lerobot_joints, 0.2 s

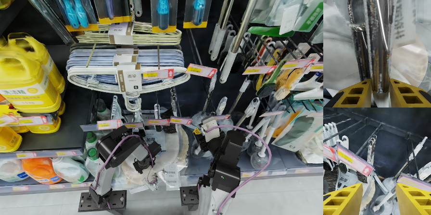R joints -24 25 50 -50 -34 -29, 192 -212 585, 91 21 -36, 31 -92 24, 43. L joints -49 117 38 -10 -3 103, 175 46 177, 6 2 -100, -48 88 -1, 21. Camera -161 -26 1245, 57 -3 -82, -6 -100 0
{"right_j1.pos": -24.0, "right_j2.pos": 24.9, "right_j3.pos": 49.9, "right_j4.pos": -50.3, "right_j5.pos": -34.0, "right_j6.pos": -29.4, "right_grip.pos": 45, "left_j1.pos": -48.7, "left_j2.pos": 116.7, "left_j3.pos": 38.5, "left_j4.pos": -10.4, "left_j5.pos": -3.1, "left_j6.pos": 102.7, "left_grip.pos": 22}

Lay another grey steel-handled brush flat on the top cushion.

{"right_j1.pos": -24.0, "right_j2.pos": 24.9, "right_j3.pos": 49.9, "right_j4.pos": -50.3, "right_j5.pos": -34.0, "right_j6.pos": -29.4, "right_grip.pos": 46, "left_j1.pos": -48.6, "left_j2.pos": 117.5, "left_j3.pos": 38.1, "left_j4.pos": -12.2, "left_j5.pos": -1.9, "left_j6.pos": 102.8, "left_grip.pos": 0}
